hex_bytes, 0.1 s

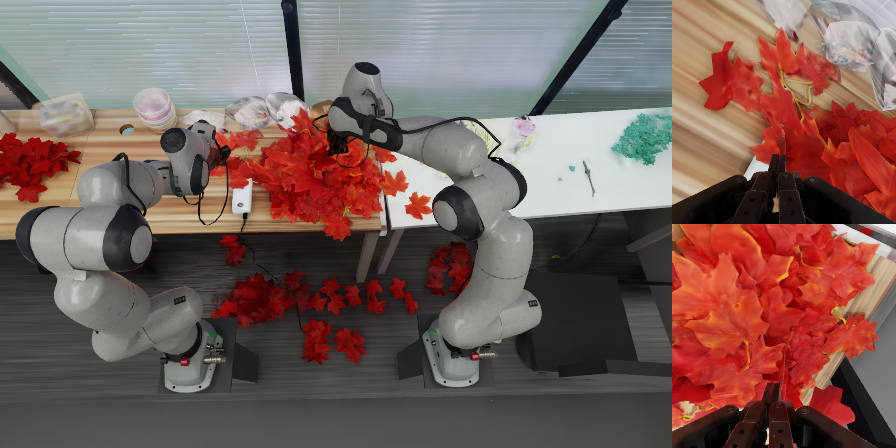R 5 1084 761, -26 96 -11, 40 0 -92, 2. L -375 1126 742, 8 90 42, 82 -30 49, 3. Camera 1323, 2 91 41, 100 -2 0

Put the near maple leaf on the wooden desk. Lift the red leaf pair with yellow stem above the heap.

79D7EF8188147F3813FFF86A7868298177FF7E7FFE
